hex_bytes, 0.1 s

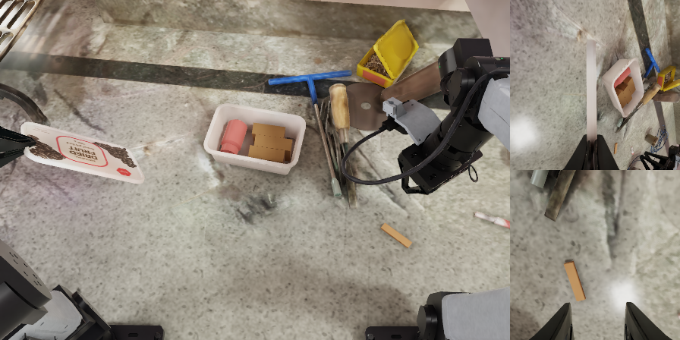R 231 615 352, -12 99 9, 84 6 55, 35. L -328 493 349, 45 75 49, 48 -67 57, 5. Camera 730, -3 85 52, 100 3 0

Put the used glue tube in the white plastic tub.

7978337ED7E48227D9A6B800800800800800800FFF
